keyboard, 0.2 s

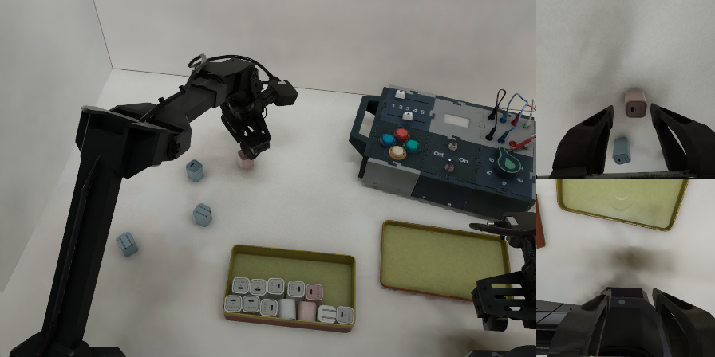R 342 677 215, 0 100 0, 100 0 1, 52. L -48 770 608, 0 100 2, 48 1 -88, 47. Camera 820, 0 82 57, 100 0 0

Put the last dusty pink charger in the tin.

R> x1 L> f3 s1 x3
